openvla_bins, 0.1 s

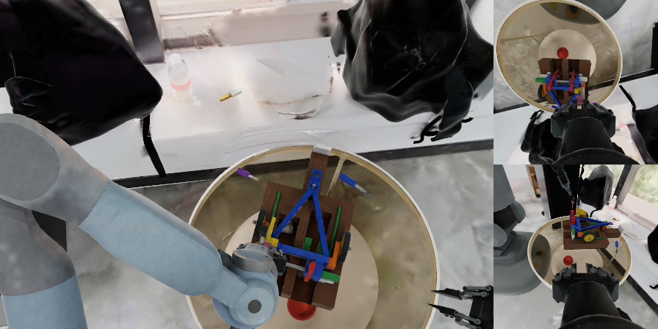R 377 270 994, -64 -1 77, 37 -88 29, 25. L 40 166 994, 15 -6 99, -97 -20 13, 17. Camera 1232, 0 -40 -92

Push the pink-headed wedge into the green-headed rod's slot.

128 128 128 128 128 128 65 128 130 131 128 128 129 0
